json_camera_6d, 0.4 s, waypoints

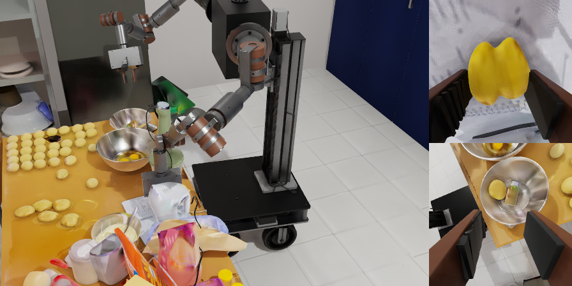R -388 -290 2254, 15 97 18, -97 11 19, 36. L -197 231 1888, -1 82 57, 97 -13 21, 48. Base. Head 18 54. Camera 1282, 0 -83 -56
{"right": {"position": [-0.388, -0.290, 2.254], "rotation": [-0.167, 0.209, -0.964, -0.975, 0.112, 0.194], "gripper": 0.036}, "left": {"position": [-0.197, 0.231, 1.888], "rotation": [-0.245, -0.550, 0.799, 0.970, -0.133, 0.205], "gripper": 0.048}, "base": [0.000, 0.000, 0.000], "head": [0.314, 0.944]}

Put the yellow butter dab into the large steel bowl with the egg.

{"right": {"position": [-0.388, -0.290, 2.254], "rotation": [-0.174, 0.212, -0.962, -0.973, 0.113, 0.201], "gripper": 0.036}, "left": {"position": [-0.194, 0.231, 1.887], "rotation": [-0.241, -0.550, 0.799, 0.970, -0.130, 0.203], "gripper": 0.044}, "base": [0.000, 0.000, 0.000], "head": [0.311, 0.940]}
